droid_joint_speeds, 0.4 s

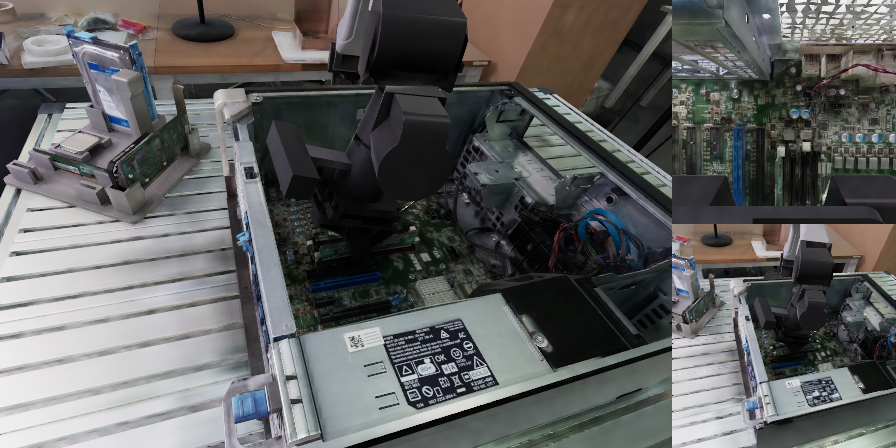R joints 18 123 98 -58 16 74, 408 126 49, 18 -23 -95, -84 -54 -3, 22. Camera 723 143 398, -69 -11 -71, -27 96 11

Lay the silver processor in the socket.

[0.00, 0.00, -0.01, 0.01, 0.00, 0.00, 0.70]
